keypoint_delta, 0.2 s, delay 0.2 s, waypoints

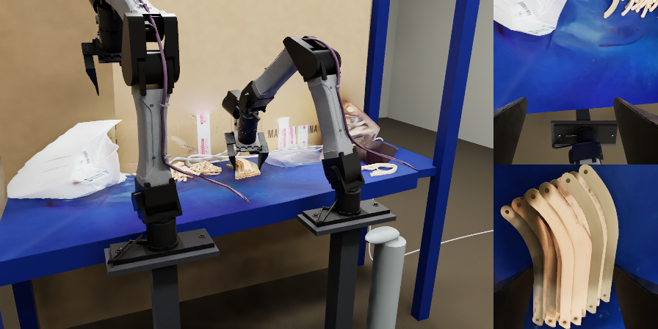R -1 437 1296, -6 88 47, 99 -1 16, 77. L -317 149 1046, -17 88 45, 93 -1 36, 87. Camera 455, 0 32 95, 100 0 0

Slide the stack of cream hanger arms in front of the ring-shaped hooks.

R521497468490497488476499510 L500500500
